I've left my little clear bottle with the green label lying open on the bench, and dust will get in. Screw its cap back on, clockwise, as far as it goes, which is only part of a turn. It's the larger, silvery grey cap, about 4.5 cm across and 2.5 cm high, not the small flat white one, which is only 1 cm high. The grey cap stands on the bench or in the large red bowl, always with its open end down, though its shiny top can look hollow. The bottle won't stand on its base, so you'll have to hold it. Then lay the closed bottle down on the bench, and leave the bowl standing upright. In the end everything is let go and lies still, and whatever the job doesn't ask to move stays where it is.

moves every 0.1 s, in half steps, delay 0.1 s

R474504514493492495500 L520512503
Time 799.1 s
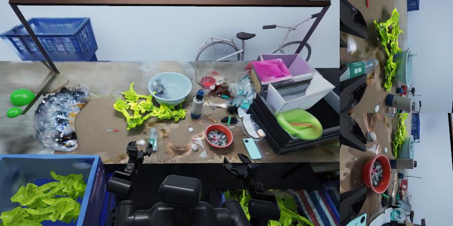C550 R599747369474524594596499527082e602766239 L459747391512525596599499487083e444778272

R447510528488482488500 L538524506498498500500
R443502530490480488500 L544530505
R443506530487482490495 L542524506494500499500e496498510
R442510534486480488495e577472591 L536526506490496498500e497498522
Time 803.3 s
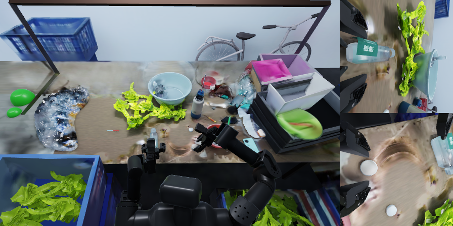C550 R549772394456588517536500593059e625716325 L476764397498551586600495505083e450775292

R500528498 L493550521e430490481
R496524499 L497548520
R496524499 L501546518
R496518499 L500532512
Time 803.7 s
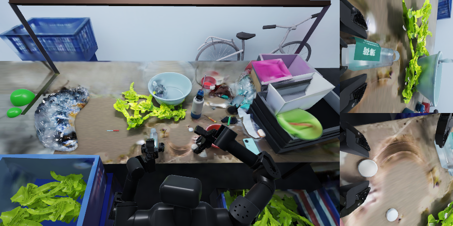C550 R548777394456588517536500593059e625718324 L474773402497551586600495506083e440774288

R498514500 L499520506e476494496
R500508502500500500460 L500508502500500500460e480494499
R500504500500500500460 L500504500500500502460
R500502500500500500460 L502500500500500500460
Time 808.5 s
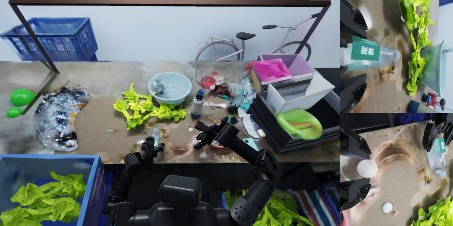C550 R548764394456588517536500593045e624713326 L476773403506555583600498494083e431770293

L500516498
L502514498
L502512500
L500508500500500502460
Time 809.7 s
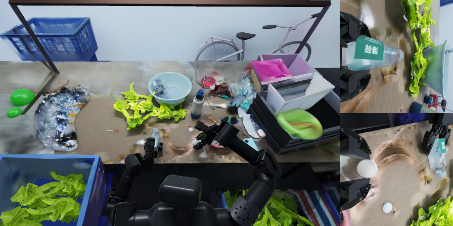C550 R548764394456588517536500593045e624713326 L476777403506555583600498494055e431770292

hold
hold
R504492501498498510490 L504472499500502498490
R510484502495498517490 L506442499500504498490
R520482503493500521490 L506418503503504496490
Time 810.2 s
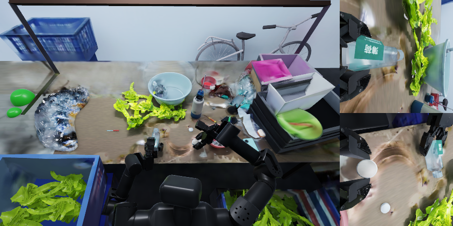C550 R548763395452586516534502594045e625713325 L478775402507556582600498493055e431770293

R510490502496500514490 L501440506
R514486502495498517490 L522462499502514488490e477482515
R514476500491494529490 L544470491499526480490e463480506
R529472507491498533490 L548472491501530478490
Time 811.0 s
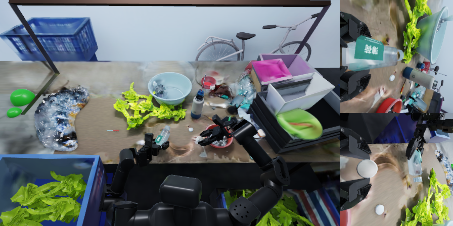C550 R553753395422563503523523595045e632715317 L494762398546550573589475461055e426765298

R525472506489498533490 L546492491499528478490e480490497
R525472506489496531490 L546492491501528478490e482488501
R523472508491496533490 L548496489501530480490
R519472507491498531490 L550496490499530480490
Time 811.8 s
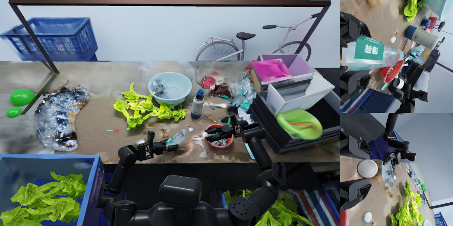C550 R561742396404527492504540592045e630721318 L515759392585530544553451431055e424762300

R510486504496498516490 L554494488501532478490
R508488503498500514490 L556494488499532478490
R508490501496500512490 L556492490499530478490
R506490501496498510490 L554492490501528480490
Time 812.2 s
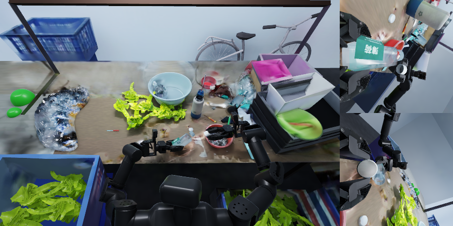C550 R563739397402516490498543590045e628722319 L526758389596514522526444422055e427761306

R504492501499498508490 L548494491500524484490
R504494501 L537494494500520488490
R504492501499500506490 L529496496502516490490
R504494501497500506490 L525496498502512490490
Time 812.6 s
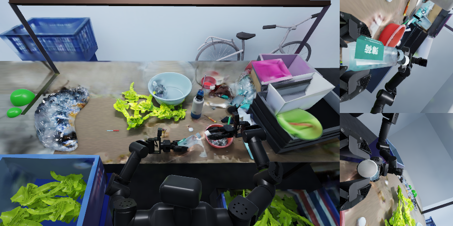C550 R564738397401511489495544590045e627723320 L536756386600501503503441419055e434759313

R502496500497500506490 L521496497501510492490
R502496500 L517496497501508494490
R502496498 L510496502503506496490
R502496498499498504490 L512496500501506496490
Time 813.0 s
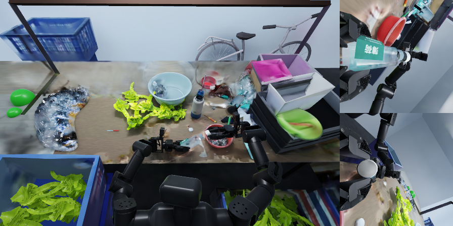C550 R564737397401508489494545589045e626723321 L539756385600495496494441420055e437758316

R502494500 L512496500501506496490
R502494502499500506490 L514496498501506496490
R504494501 L514496498503506496490
R502496498 L508496499
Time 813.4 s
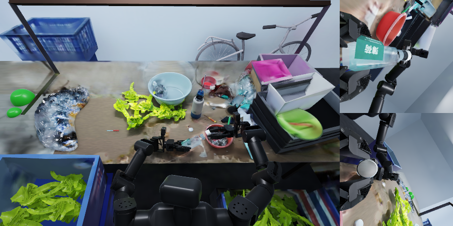C550 R565737397401505488492545589045e626724321 L542756385599492491488441420055e440757318

L504498501
hold
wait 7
R492508497498500502490
R483516491
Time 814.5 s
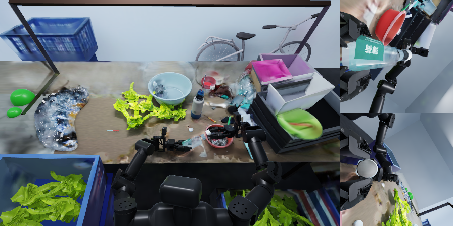C550 R564736397401504489492545589045e626724321 L542756385599491490487442420055e441757319

R478518488
R478514488
R475512490
R473516490
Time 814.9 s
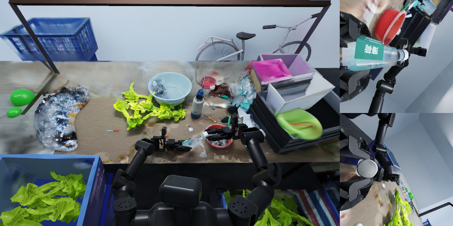C550 R561739396401504489492546588045e627726319 L542756385599491490487442420055e441757319

R481510493
R485508494
R485508494 Le489492504
R483508493 Le489490504
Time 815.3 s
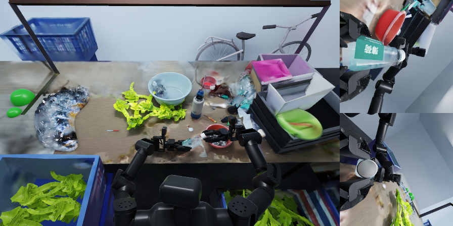C550 R557741394401504489492546588045e627727318 L542756385599492490487442420055e440757319

R487506494
R491504495490502496490 L502498502508496501490
R490502496479508495490 L504496503516492504490
R493502495475510492490 L502496502519490505490
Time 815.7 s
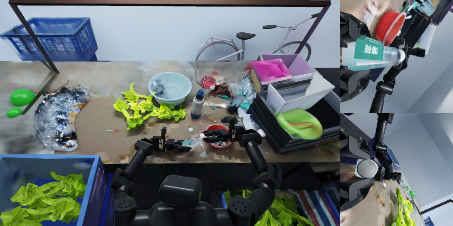C550 R556742394400505492496550586045e628727317 L542756385599494492490444418055e438756319

R491502493475510490490 L502496502519490505490
R491500495475510490490 L502494502519490505490
R491500495475510492490 L502494502519490505490
R491500495475510492490 L500494502519490505490
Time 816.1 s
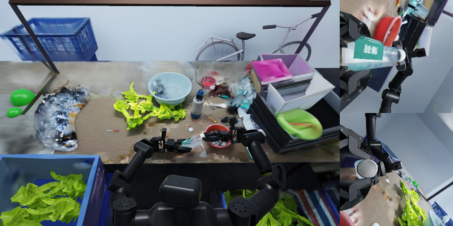C550 R556743394401511501507565576045e631724315 L542757386600500499499455411055e435758315

R493502493475510490490 L500494502519490505490
R493500493477510490490 L502492502519490505490
R493500495477510492490 L502492502519490505490
R493500495475512492490 L500492502519490505490
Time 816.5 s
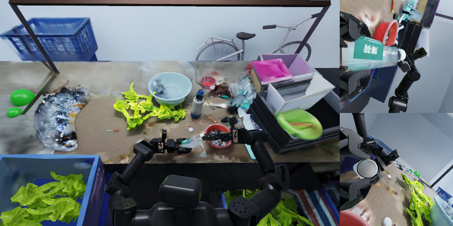C550 R556743395402517507518575564045e632722314 L542757387600504505506466406055e433759313

R493502495473512492490 L500492502519490505490
R495502493473510492490 L502492502520490503490
R495502495475510492490 L502492502520490503490
R495502495475510492490 L502492502519490505490
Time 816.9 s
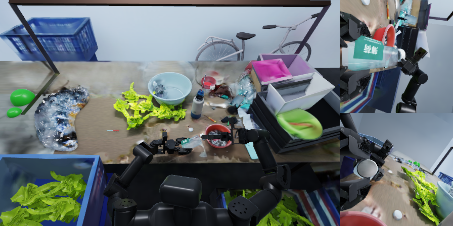C550 R556743395404525513529583547045e633720314 L542757388599508513514479403055e431760310

R495502495475512492490 L500492502519490505490
R493504495477510492490 L500494500517490505490
R495506493479508495490 L502496498516492504490
R495504493479508495490 L502494498516494504490
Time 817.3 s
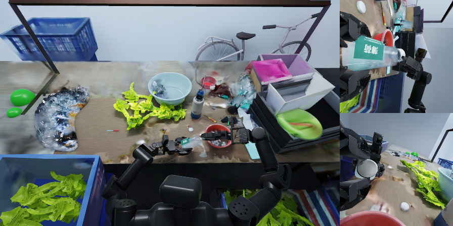C550 R556743395408535518538588528045e632719315 L541757389597510522523494403055e428761307

R500500500500500500490 L500500500500500500490
R500500500500500500490 L500500500500500500490
hold
hold
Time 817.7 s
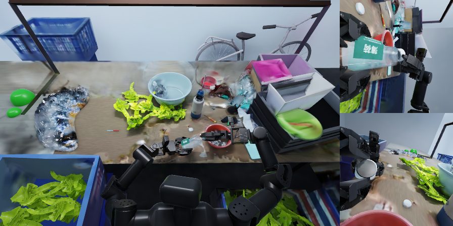C550 R556743395409537519540589522045e632718315 L541757388597511524524497403055e428761306

hold
hold
hold
hold
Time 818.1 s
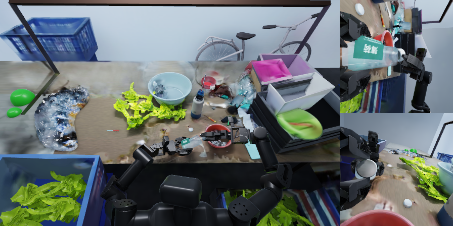C550 R556743395409537519541589522045e632718315 L541757389596511524525498403055e428761306

hold
R498500500500500500520
R498500500500500500521
R500500500500500500518
R502500500500500500509
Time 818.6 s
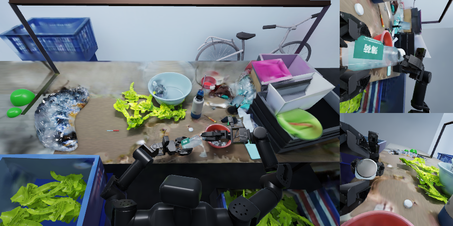C550 R555743394409537518540589521058e632718315 L541757389596511524525498403055e427761306

hold
hold
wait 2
R528488504500500500508
R554474504500500500508
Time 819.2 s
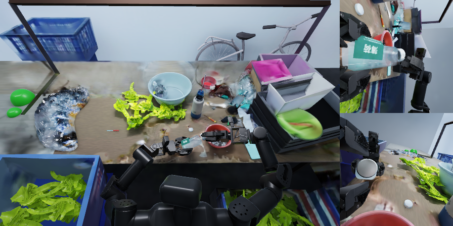C550 R556743394409537517540589521064e632718316 L541757389596511524525498403055e427761306

R551470510502502500507
R550470506502502500508 L489510504498500512490
R557470499500500500506 L481518507495498521490
R565464500e508450499 L476516508496498526490
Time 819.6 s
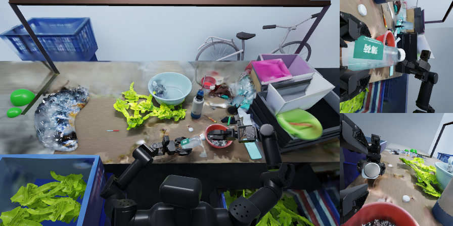C550 R567738395409537517541589522073e632713317 L540759389596516524525498403055e427759308

R568466494502502502506 L477518507496500528490
R571476487 L472522508495500532490
R553486486 L479514507496500524490
R534488487 L476518508496498526490
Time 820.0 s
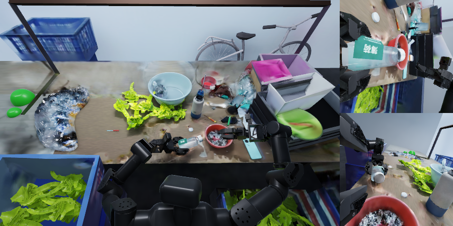C550 R580732393409536519539589522079e634705315 L535763391590536524526499403055e424753313

R528492488 L472532510495498534490
R519494493 L481518507498500524490
R509496495 L493516505500500510490
R507498495 L496530501499500506490
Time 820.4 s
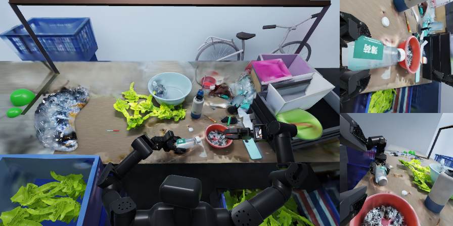C550 R585731392409536519540589522081e635702313 L531767392583551524527501404055e423747318

R509500495e503480494 L494534501497500506490
R507500497e503478494 L496528501
R507502497 L496522501499500504490
R505500497 L496520499
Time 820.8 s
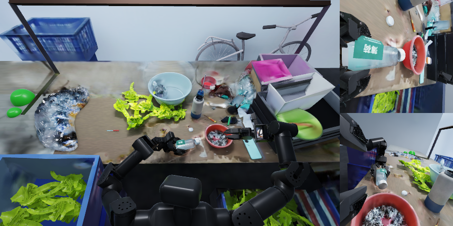C550 R586730391409536519540589522081e636699312 L530772393581554523527501404055e423747318

R503498496 L496518499
R503500496 L496516501499500504490
R503500496 L496518501
R503500496e500484498 L498514502
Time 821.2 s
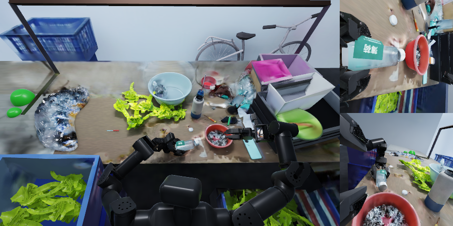C550 R587730391409536519540589522081e636699312 L529775392580555523527501404055e423748318

Re500484498 L500506500
R505502497
hold
hold
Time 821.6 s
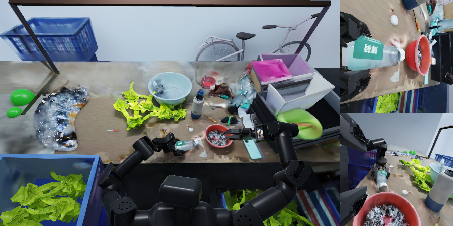C550 R587730391409536519540589522081e636697311 L529776393580556523527501404055e423748318

hold
hold
hold
hold
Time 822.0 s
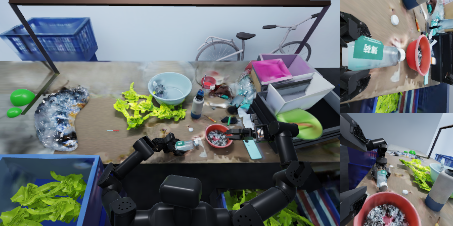C550 R587730391409537518540589522081e636697311 L529776393580556523527501404055e423748318

hold
L500502500500500500520
L500502500500500500520
L500502500500500500518
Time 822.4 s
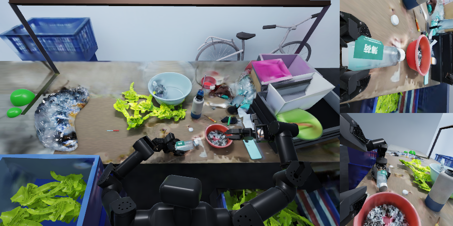C550 R587730391409537518540589522081e636697311 L529777393580556523527501404060e423748318

L500500500500500500509
hold
hold
hold
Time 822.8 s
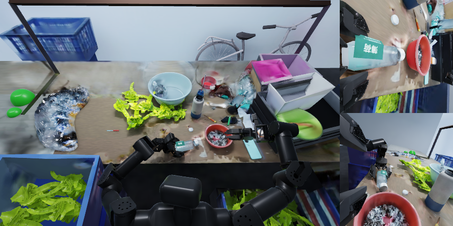C550 R587730391409537518540589522081e636697311 L529777393580556523527501404074e423747318

hold
L488458498500500500508
L479414495500500500508
L472380500502498498507
L472382500
L482428501
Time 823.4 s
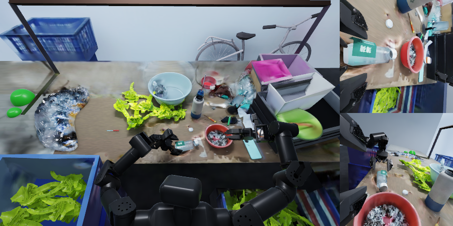C550 R587730391409537518540589522081e636697311 L525762391579557522527499404082e421743320

L493470503
hold
hold
hold
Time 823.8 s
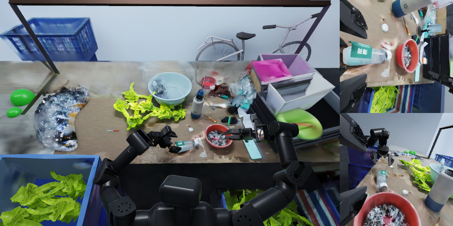C550 R587730391409537518540589522081e636697311 L524756391580556523528501404082e421740322

hold
hold
hold
hold
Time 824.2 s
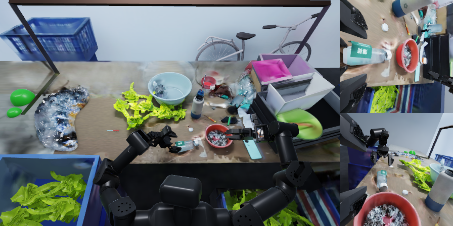C550 R587730391409537518540589522081e636697311 L524756391580556523528500404082e421740322

hold
hold
hold
hold
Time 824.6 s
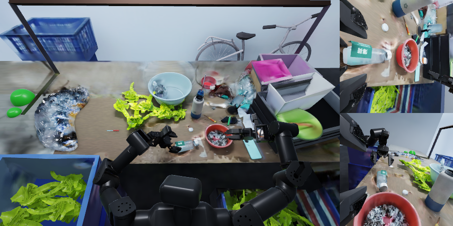C550 R587730391409537518540589522081e636697311 L524756391580556523528500404082e421740322

hold
hold
